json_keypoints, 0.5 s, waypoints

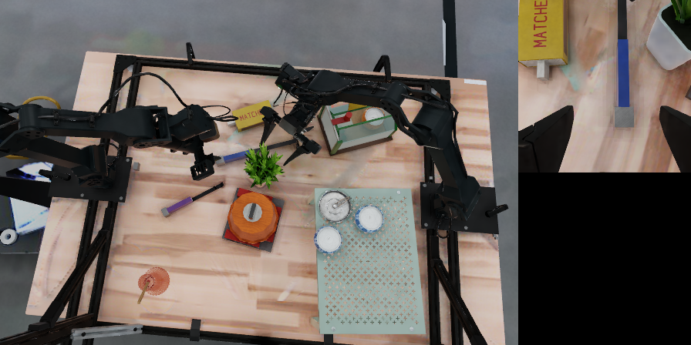R 96 6 78, -72 50 -47, -57 -82 1, 75. L 89 163 104, 18 -50 -85, -94 -35 1, 60. Camera -200 25 1005, 25 2 -97, 9 -100 1
{"right": {"points": [183.1, -54.5, 134.8, 123.6, 44.9, 77.8, 68.8, -33.3, 78.5]}, "left": {"points": [67.5, 222.7, 205.9, 51.5, 149.1, 104.3, 126.6, 176.9, 103.8]}}

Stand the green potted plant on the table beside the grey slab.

{"right": {"points": [187.9, -57.8, 139.6, 128.7, 41.9, 82.8, 73.8, -36.2, 83.0]}, "left": {"points": [67.6, 222.6, 206.0, 51.4, 148.9, 104.4, 126.7, 176.8, 103.9]}}
